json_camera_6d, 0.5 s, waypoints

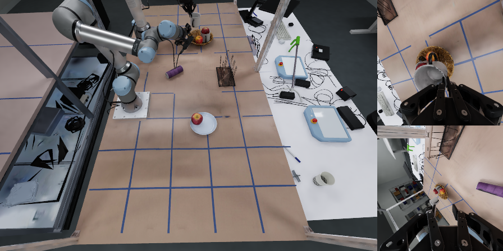R -12 -591 1083, 31 -36 88, -61 63 48, 48. L 19 -990 1467, 19 54 82, -92 -19 34, 8. Camera 993, -3 -51 -86
{"right": {"position": [-0.012, -0.591, 1.083], "rotation": [0.729, 0.684, 0.020, -0.608, 0.634, 0.477], "gripper": 0.048}, "left": {"position": [0.019, -0.990, 1.467], "rotation": [-0.343, 0.816, -0.465, -0.920, -0.194, 0.339], "gripper": 0.008}}

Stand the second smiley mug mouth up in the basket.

{"right": {"position": [-0.021, -0.475, 0.987], "rotation": [0.799, 0.580, -0.156, -0.553, 0.812, 0.188], "gripper": 0.048}, "left": {"position": [0.025, -0.954, 1.544], "rotation": [-0.432, 0.788, -0.438, -0.883, -0.270, 0.385], "gripper": 0.000}}
